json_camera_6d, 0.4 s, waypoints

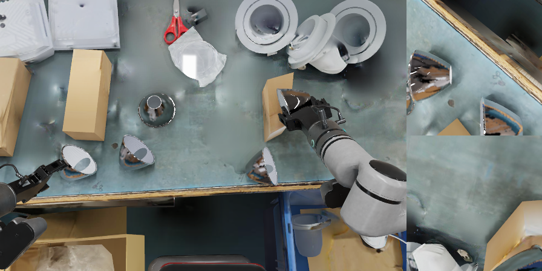R 196 -56 752, -6 -40 91, -94 33 9, 55. L -316 85 769, 22 -16 96, -69 67 27, 64. Camera 864, 1 -27 -96
{"right": {"position": [0.196, -0.056, 0.752], "rotation": [0.336, 0.853, 0.399, -0.940, 0.330, 0.087], "gripper": 0.055}, "left": {"position": [-0.316, 0.085, 0.769], "rotation": [0.693, 0.720, -0.033, -0.687, 0.674, 0.270], "gripper": 0.064}}

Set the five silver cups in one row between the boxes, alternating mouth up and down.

{"right": {"position": [0.117, -0.080, 0.759], "rotation": [0.764, 0.559, 0.323, -0.645, 0.668, 0.372], "gripper": 0.051}, "left": {"position": [-0.315, 0.085, 0.768], "rotation": [0.692, 0.721, -0.033, -0.688, 0.673, 0.271], "gripper": 0.064}}
